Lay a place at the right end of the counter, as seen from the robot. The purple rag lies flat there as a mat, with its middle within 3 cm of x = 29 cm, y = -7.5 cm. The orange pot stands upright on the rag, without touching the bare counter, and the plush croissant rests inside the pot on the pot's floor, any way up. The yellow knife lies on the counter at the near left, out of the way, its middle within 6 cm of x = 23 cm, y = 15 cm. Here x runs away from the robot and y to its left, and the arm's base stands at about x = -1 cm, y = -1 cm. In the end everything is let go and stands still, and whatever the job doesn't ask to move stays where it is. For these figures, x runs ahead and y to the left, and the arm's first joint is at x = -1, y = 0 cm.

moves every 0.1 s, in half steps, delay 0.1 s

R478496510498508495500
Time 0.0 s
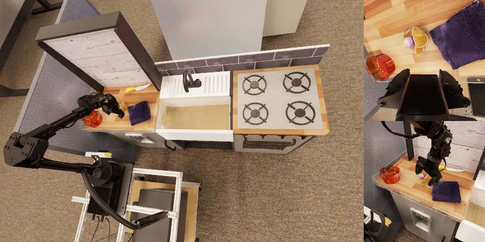C565 R380658321465593506413465535051

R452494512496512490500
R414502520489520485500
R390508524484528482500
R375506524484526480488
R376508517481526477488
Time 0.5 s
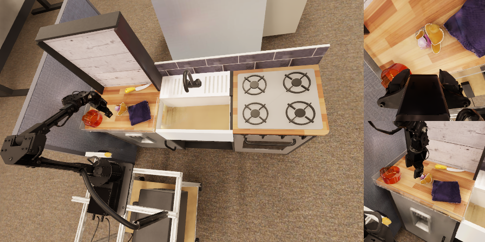C565 R361658327478598504427481565047

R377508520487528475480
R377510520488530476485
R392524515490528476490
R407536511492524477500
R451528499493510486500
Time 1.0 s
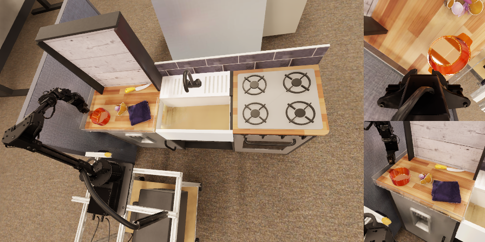C565 R334661335496600503452496587025

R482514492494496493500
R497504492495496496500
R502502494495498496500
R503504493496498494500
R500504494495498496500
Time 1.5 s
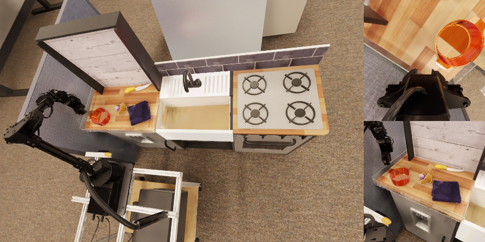C565 R331663334498600501451498587025

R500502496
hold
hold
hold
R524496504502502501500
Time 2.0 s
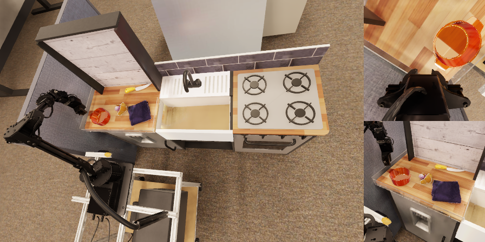C565 R331663334499600500451500587025

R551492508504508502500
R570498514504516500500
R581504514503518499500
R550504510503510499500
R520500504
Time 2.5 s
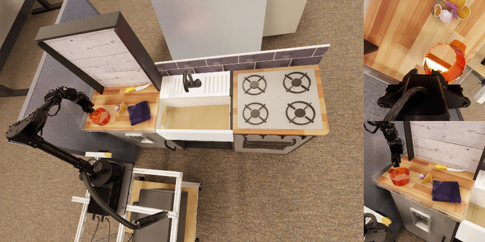C565 R345664336501600499461502592025

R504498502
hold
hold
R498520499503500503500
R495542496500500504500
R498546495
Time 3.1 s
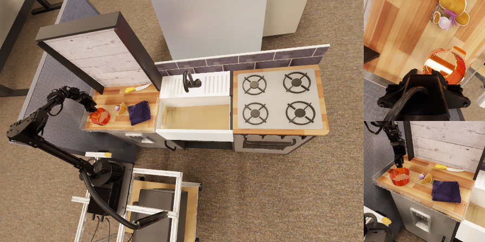C565 R345666337499600502461498592025

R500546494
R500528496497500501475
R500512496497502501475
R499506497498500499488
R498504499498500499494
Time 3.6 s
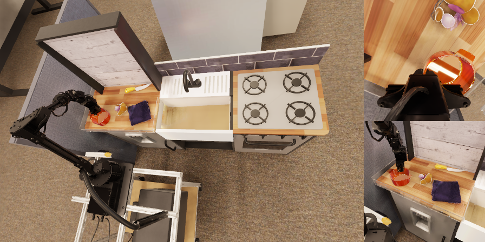C565 R345671336499600501460499592006

R500504500497502501494
R501506498497502501494
R508466501500500500494
R517424505504500502494
R513438505
R507468509506502502495
R501490503
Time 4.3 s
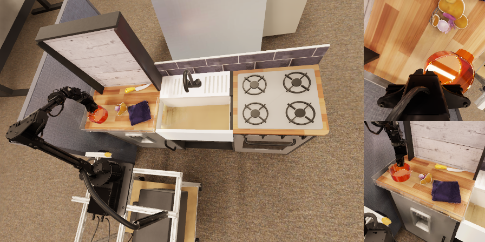C565 R347664336499600503460497592006

R502494501
R501494503
R501494503
R502496501
hold
hold
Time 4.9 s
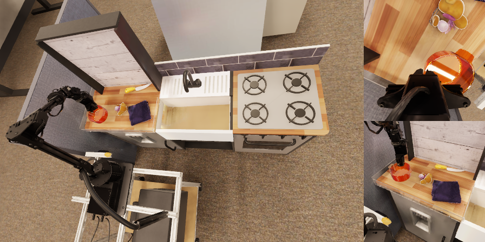C565 R347663336499600502460498592006

R524490495497492501495
R547480491497486501495
R583480493498484499495
R605488492498478499495
R618496493498480499495
R619498496500480500495
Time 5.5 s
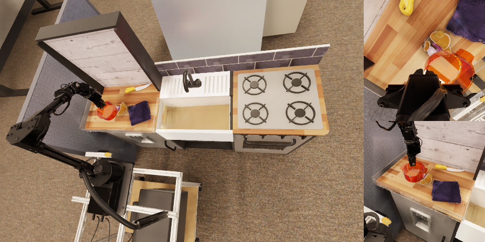C565 R367660336499600501441498581006

R613512493499478502495
R610524492497480503495
R582534491495488502495
R555540493497494501495
R525540497
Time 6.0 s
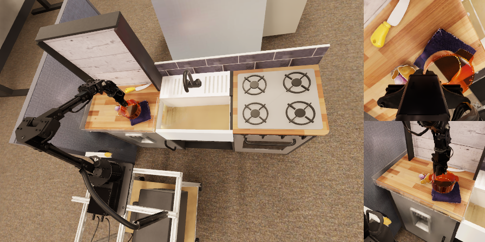C565 R391664334499600498427500568006

R506540496
R499528497498500499520
R499514497498500499520
R499508497500500500514
R498506499
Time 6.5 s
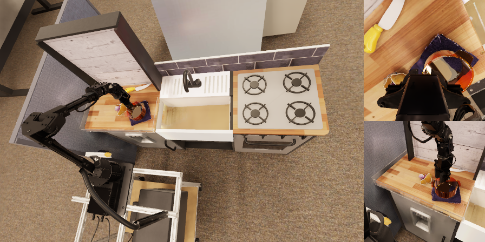C565 R391668334498600497427501568024

R500506500
R498506499
R498504499
hold
hold
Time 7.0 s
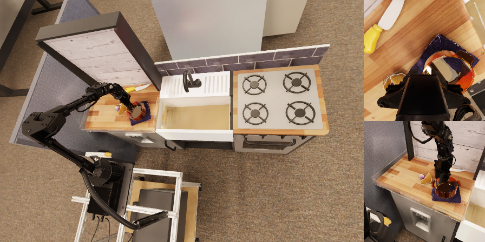C565 R391669334498600498427500568024

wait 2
R502472501
R506446502499498497500
R495438507
R485440511504502495500
R462480508500502489524
R442514510500500485524
R434534512500496485516
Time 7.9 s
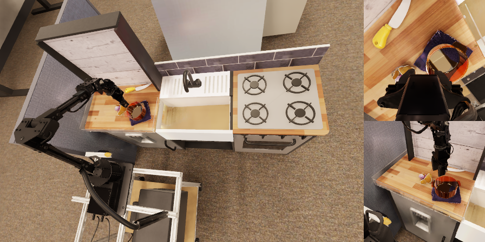C565 R387660335503600497429504570040

R441544512500496485505
R465530505499496491500
R485510500
hold
hold
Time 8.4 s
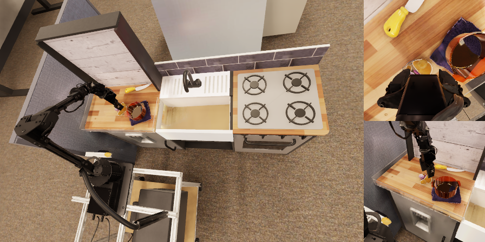C565 R377666336510599497428510568050

hold
hold
hold
R500516500
R501534498
R504542495
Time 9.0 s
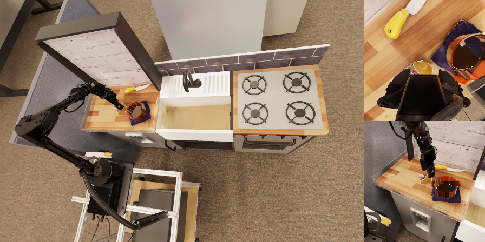C565 R377668337511599498428509569050

R504542495
R503524497498502499460
R502510496498502499460
R503502499500500500463
R501502498500500500470
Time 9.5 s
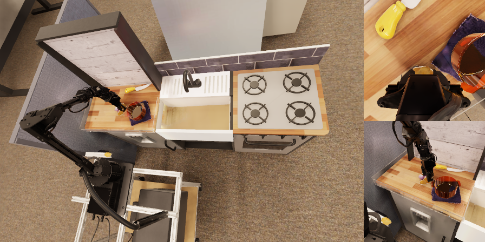C565 R377674337511599498428509569030

R501502498498500499470
R503502499498500499470
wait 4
R507466499501500498490
R515432500502498496490
R538404492503498488490
R556394485503498482490
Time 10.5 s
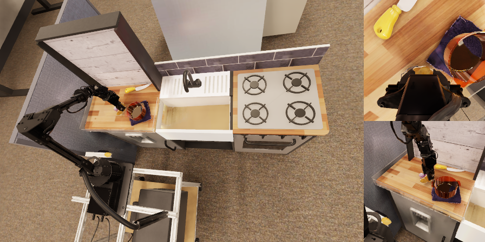C565 R380668335514599496429513569030

R570420477503500482490
R578450470501500483490
R578494468498500484490
R575526471499500487490
R542522483
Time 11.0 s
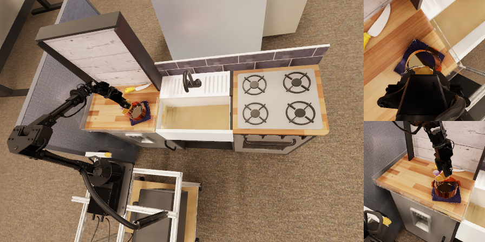C565 R398656329530595496432525569030

R511506494
hold
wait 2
R497510503
R493522506502496501490
R495530502
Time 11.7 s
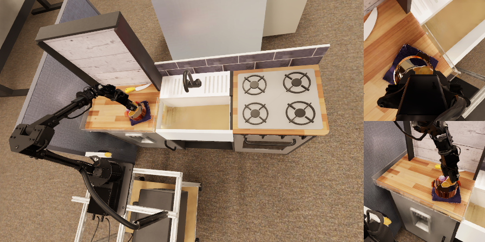C565 R403660327532595496432525569030

R496532500
R496532498
R496532498
R496532498
R496532498
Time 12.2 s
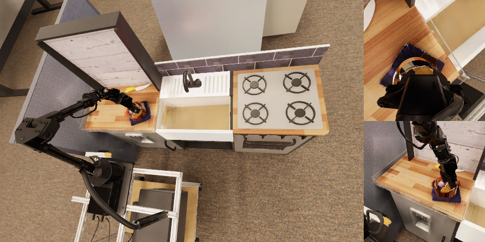C565 R402667328532595497431526568030

R496518498499500502514
R496506500499500502509
R497500501502500501506
hold
hold
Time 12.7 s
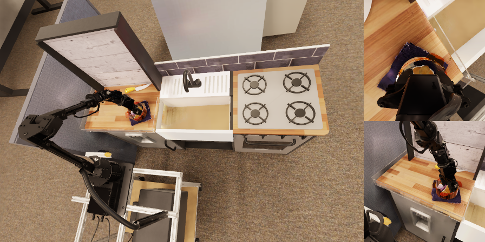C565 R402670327532595496431526568038

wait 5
R494468504
R489434511504500502500
R487414516515514506500
R489408521523528507500
R474444552524534510507
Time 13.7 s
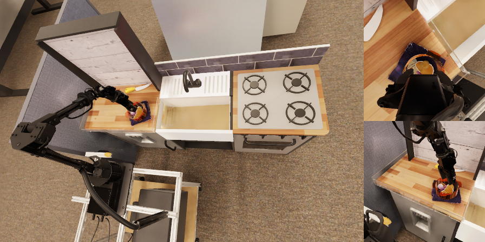C565 R400659329529596500434520573038

R456480585524538514507
R441498605523538518510
R437506610522540520507
R450520594523536518500
R461536573521534517500
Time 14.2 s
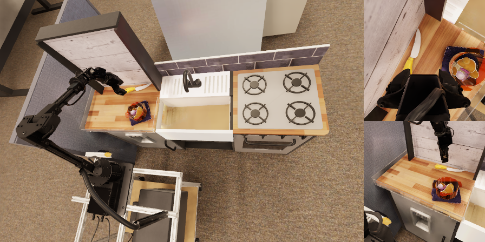C565 R387655354516597516467490594050

R481570531516534520500
R494596504514530519500
R503564493504520510500
R504528491497508503500
R504502500
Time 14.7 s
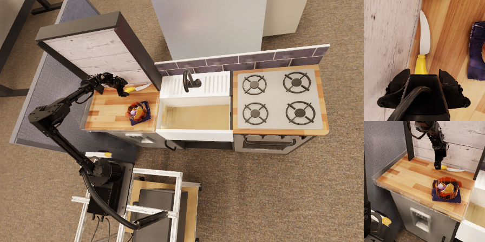C565 R383669358509597524486478596050

R506500500
R506500500
R506498500
R504498500
hold
hold
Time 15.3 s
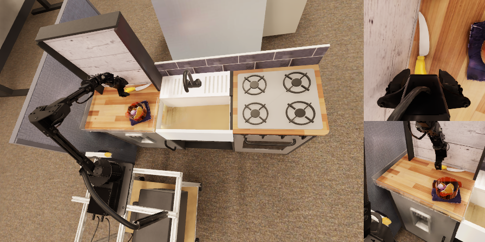C565 R383669358509597524487478597050

hold
R500512504
R501522507501502503500
R502532501499500502500
R504540491494498498500
R504526486483498495496
R501512487472500495500
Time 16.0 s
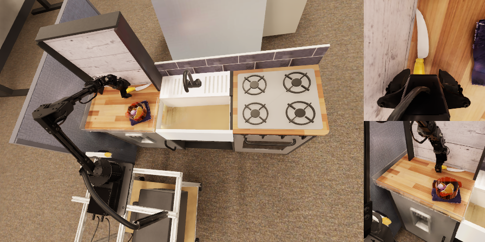C565 R384675358508597522489479597049

R501504487467500495492
R501506487467500495494
R500506494480498496460
R500504500493498497460
R498500499496498498472
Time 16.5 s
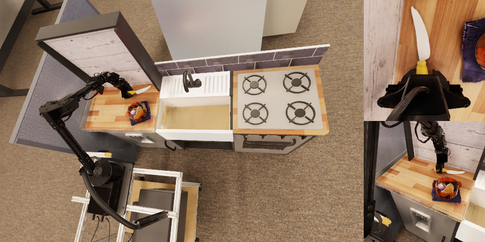C565 R385676356510599503491498600026

R499500497496496498475
R500500500499496497475
R500500500499498497475
R495478502500498500490
R493460501501498503490
